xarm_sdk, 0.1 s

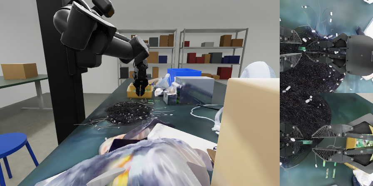R 313 -70 103, -7 57 -82, 99 14 1, 8. L 307 -25 131, 9 -56 -83, -98 -17 1, 25. Camera 352 -943 323, -5 97 -24, 100 5 0
right.set_servo_cartesian([313.2, -70.3, 103.3, 179.5, -35.1, 98.2])
right.set_gripper_position(61)
left.set_servo_cartesian([307.4, -24.6, 130.8, 179.2, -34.3, -79.6])
left.set_gripper_position(199)

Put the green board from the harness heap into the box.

right.set_servo_cartesian([313.0, -70.4, 103.2, 179.6, -35.2, 98.2])
right.set_gripper_position(14)
left.set_servo_cartesian([306.9, -29.3, 126.9, 179.2, -34.7, -80.5])
left.set_gripper_position(204)
